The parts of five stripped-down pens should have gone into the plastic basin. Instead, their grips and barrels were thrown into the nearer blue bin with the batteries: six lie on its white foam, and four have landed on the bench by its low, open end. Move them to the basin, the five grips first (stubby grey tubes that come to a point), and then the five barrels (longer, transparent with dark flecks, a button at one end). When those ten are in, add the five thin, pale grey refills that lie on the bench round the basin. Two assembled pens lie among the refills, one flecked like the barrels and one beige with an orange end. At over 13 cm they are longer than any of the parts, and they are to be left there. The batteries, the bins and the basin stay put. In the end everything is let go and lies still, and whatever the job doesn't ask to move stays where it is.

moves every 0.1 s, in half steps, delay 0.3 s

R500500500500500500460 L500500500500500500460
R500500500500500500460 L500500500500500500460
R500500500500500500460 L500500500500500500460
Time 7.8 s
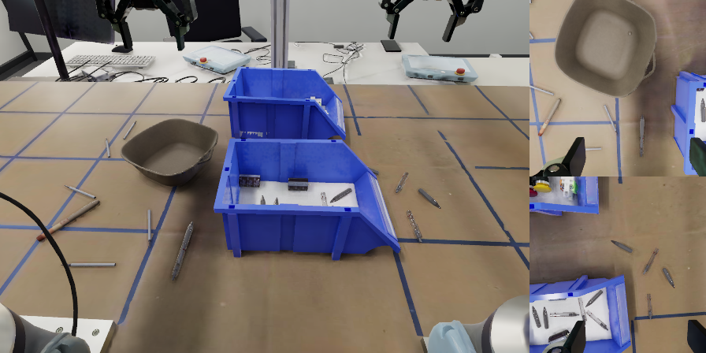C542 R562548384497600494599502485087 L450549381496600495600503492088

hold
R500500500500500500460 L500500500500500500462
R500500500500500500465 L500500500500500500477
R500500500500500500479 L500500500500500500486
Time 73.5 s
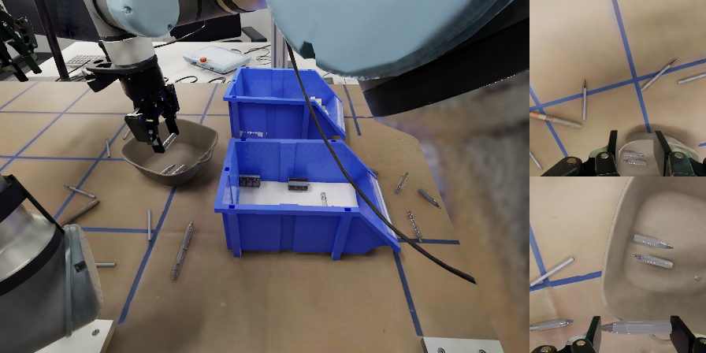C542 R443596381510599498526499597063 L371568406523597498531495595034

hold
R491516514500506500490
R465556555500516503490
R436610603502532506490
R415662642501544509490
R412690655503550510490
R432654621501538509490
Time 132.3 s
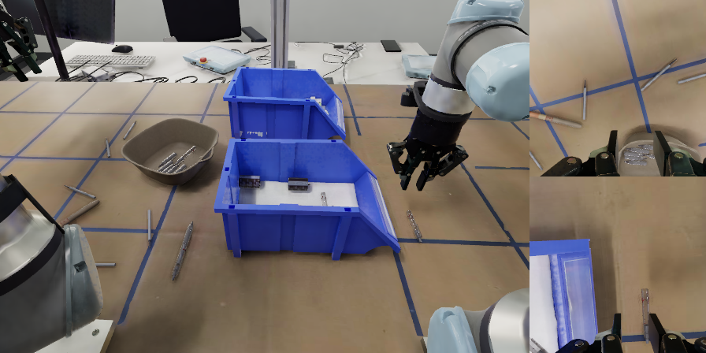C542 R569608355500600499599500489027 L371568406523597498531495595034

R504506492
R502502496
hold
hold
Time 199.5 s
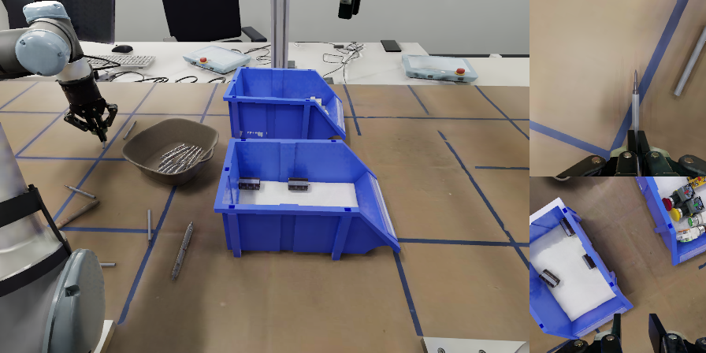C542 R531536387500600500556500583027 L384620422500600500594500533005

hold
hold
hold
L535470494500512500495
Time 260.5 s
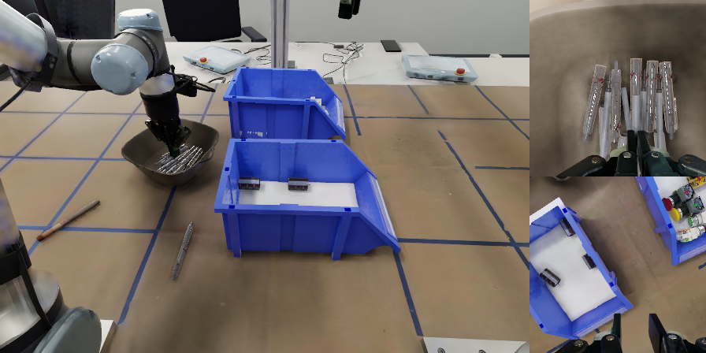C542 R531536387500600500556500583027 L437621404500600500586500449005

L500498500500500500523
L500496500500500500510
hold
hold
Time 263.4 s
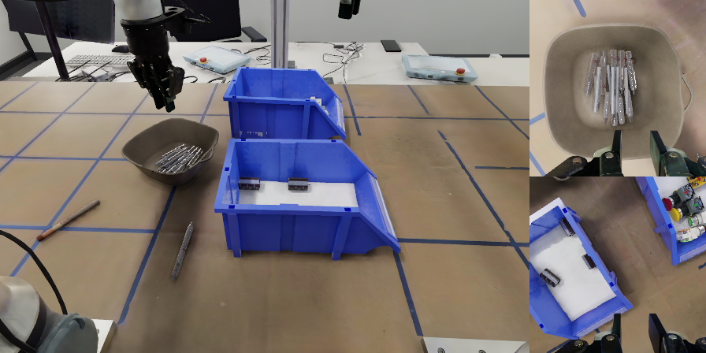C542 R531536387500600500556500583027 L442583397500600500586500449028

hold
hold
hold
hold
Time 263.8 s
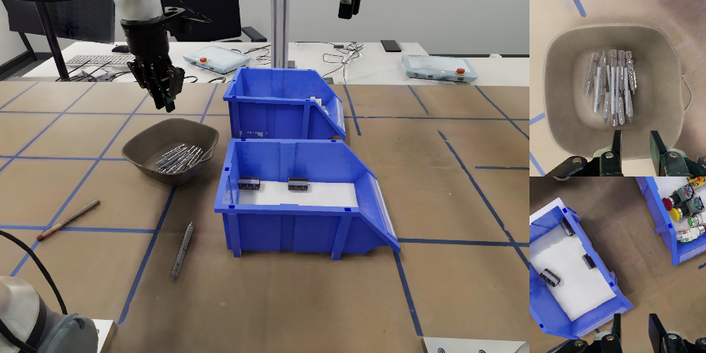C542 R531536387500600500556500583027 L442583397500600500586500449028

hold
hold
hold
hold
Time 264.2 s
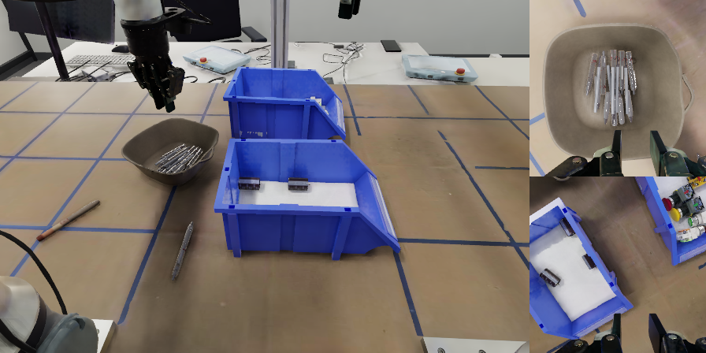C542 R531536387500600500556500583027 L442584397500600500586500449028

done
